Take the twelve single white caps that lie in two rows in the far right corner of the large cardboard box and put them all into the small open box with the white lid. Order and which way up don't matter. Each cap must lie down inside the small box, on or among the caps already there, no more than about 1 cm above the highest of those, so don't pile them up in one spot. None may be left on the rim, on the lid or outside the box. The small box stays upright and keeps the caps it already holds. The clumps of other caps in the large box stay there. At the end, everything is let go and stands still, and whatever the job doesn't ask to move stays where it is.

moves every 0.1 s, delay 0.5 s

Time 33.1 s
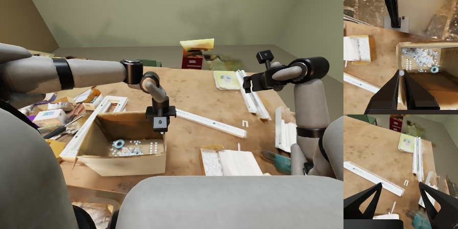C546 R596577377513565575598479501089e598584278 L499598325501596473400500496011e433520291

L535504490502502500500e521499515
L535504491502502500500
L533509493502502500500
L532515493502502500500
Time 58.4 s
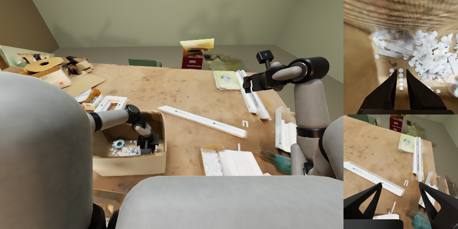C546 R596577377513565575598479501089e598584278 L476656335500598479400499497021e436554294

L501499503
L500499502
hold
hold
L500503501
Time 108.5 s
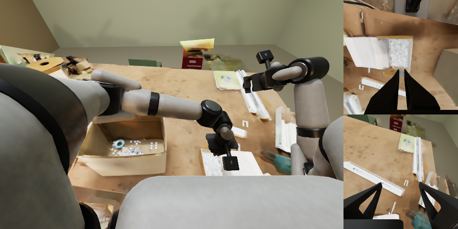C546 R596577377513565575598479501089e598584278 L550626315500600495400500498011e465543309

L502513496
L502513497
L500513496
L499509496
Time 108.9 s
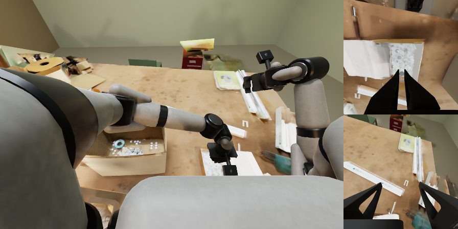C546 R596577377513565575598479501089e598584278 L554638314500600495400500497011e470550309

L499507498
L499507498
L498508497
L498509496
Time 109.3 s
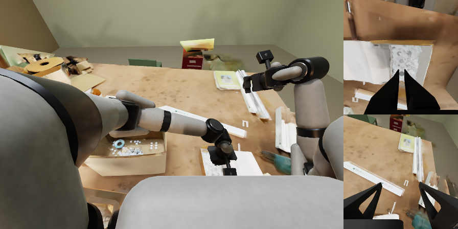C546 R596577377513565575598479501089e598584278 L555643314500600495400500497011e472554308

L498509497
L498506497500501501514
L499502497500501500511
L499501498500501500507
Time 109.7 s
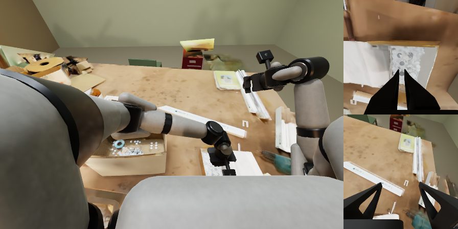C546 R596577377513565575598479501089e598584278 L555646314501600495400500497011e473555308

L498501498
L498501498
L498501498
L498501498
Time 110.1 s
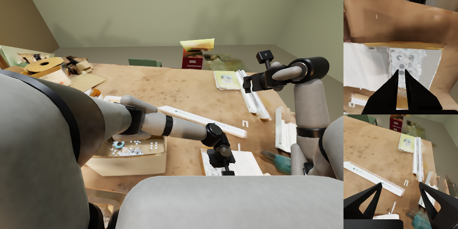C546 R596577377513565575598479501089e598584278 L555648314500600495400500497021e474556307

L498500499
hold
hold
hold
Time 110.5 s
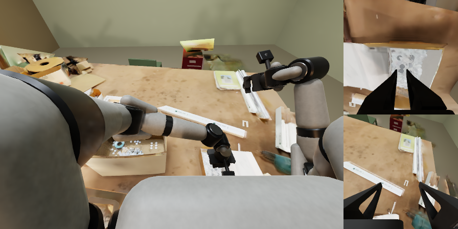C546 R596577377513565575598479501089e598584278 L555648313500600495400500497021e474556307

L496482501
L492465503
L488451507
L485446512
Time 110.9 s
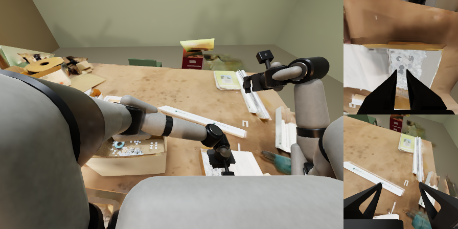C546 R596577377513565575598479501089e598584278 L555648313500600495400500498021e473555308

L483446512
L483447511
L479449512
L475450513
L467456515
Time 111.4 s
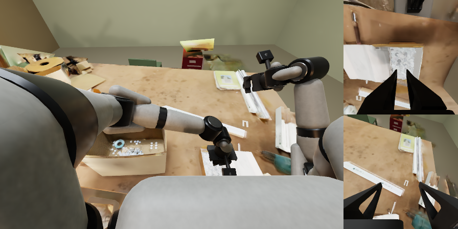C546 R596577377513565575598479501089e598584278 L552632313501600494400501500021e467547308

L462460518
L461472518501498502500
L463481517502498502500
L467485513
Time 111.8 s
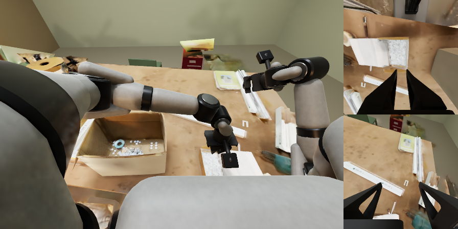C546 R596577377513565575598479501089e598584278 L544612316501600494400501499021e457534307

L467488514
L467491515
L466494514501498500500
L467494516
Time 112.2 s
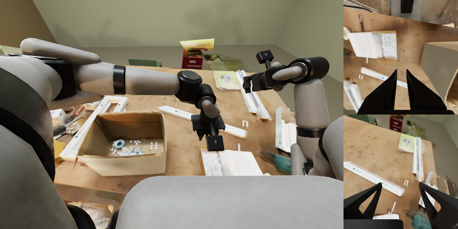C546 R596577377513565575598479501089e598584278 L530601322500600495400500498021e446524302

L466494518
L466496519502498500500
L465497518503498500500
L465497517
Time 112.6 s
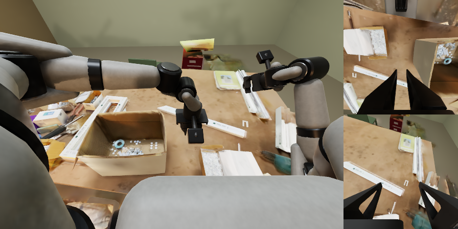C546 R596577377513565575598479501089e598584278 L517599326499600495400499498021e439520296

L465497517
L466501517
L466506516
L467508515501499500500
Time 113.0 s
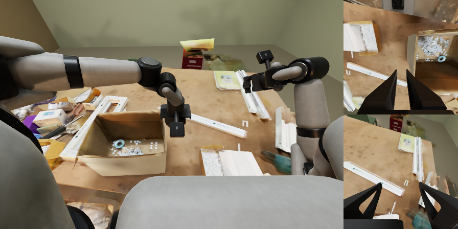C546 R596577377513565575598479501089e598584278 L504598332500600497400500498021e433518290

L471514513
L474520512502499500500
L476522510
L482526508
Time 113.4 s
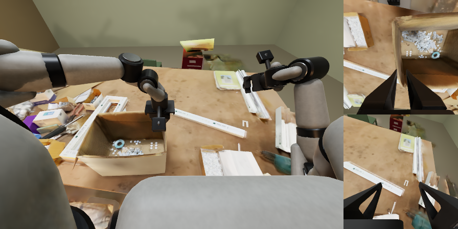C546 R596577377513565575598479501089e598584278 L490599338499600498400499498021e430518287

L487530507
L491533504
L498533502
L501533503
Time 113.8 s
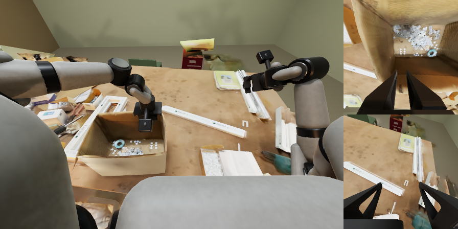C546 R596577377513565575598479501089e598584278 L479607342499600499400499498021e428521286

L503533502
L503534503
L504534503e503527504
L504533503e504527504
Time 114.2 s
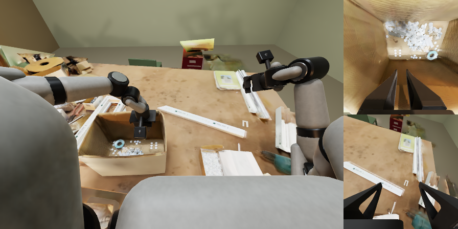C546 R596577377513565575598479501089e598584278 L474620344499600500400498497021e428528287

L504533501
L503528501
L504522503
L503516505
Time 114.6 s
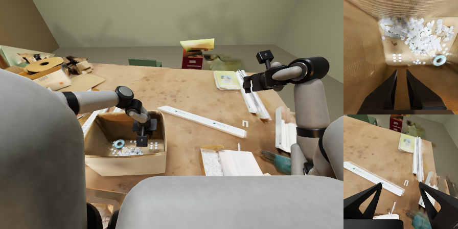C546 R596577377513565575598479501089e598584278 L475635344499600500400499498021e429537290

L502513505
L502510504
L502508504
L502506504
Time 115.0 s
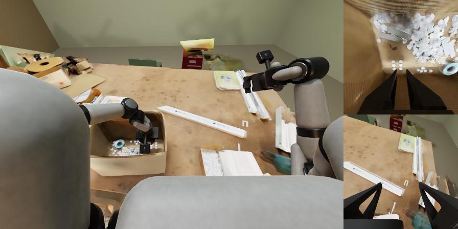C546 R596577377513565575598479501089e598584278 L475647343499600499400499498021e431546291

L501505505
L501505505
L501506505
L501504505
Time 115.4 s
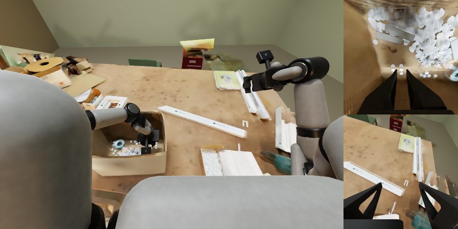C546 R596577377513565575598479501089e598584278 L476652343499600499400499498021e433550292

L501501504
L501499505
L501498505
L501498505
